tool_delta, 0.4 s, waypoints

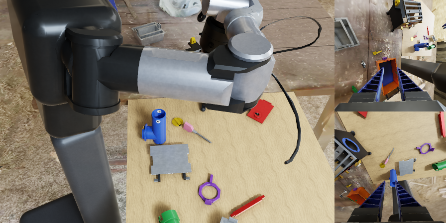R 94 672 730, -13 99 1, -6 0 -100, 29. L -197 668 1170, 40 81 -42, 12 -51 -85, 39. Camera 895, 0 73 69, 100 0 0

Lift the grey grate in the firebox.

R534413515517481550499 L614567586507476468499
